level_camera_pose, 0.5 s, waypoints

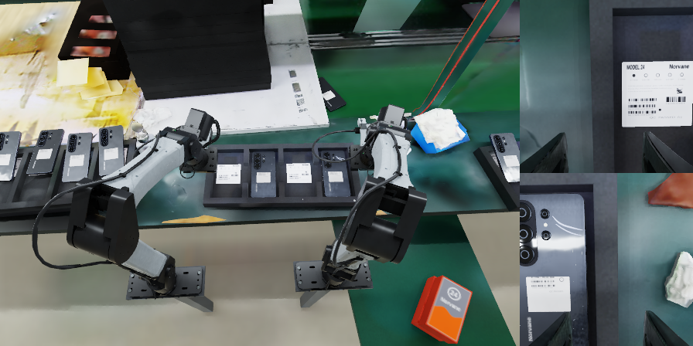R 283 770 463, 2 94 33, 100 -2 0, 45. L -180 778 465, 2 94 33, 100 -2 -1, 48. Camera 880, -2 87 49, 100 2 0
R571693366502594533600498500045 L455694366502594533600498499048

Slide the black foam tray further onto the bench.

R571708367502594533600498500044 L456710368502594533600498499048
